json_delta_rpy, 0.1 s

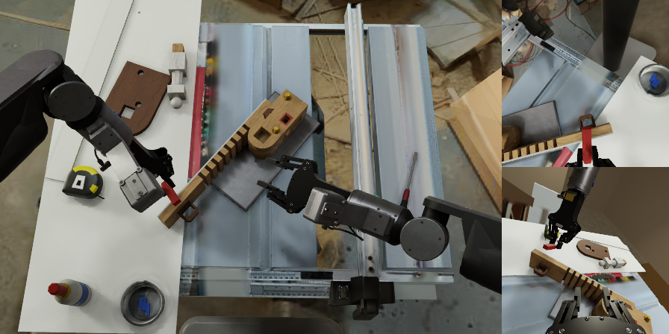R 420 3 154, 46 84 -30, 87 -34 36, 32. L 413 184 101, -22 -38 -90, -61 78 -18, 13. Camera 172 32 909, 33 0 -95, 1 -100 0

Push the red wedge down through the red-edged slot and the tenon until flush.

{"right": {"position": {"x": -1.8, "y": 9.6, "z": 0.7}, "rotation": {"roll": 2.9, "pitch": 3.0, "yaw": -0.3}}, "left": {"position": {"x": 3.7, "y": -12.2, "z": 4.5}, "rotation": {"roll": -1.4, "pitch": 1.4, "yaw": 3.3}, "grip": 0.00}}
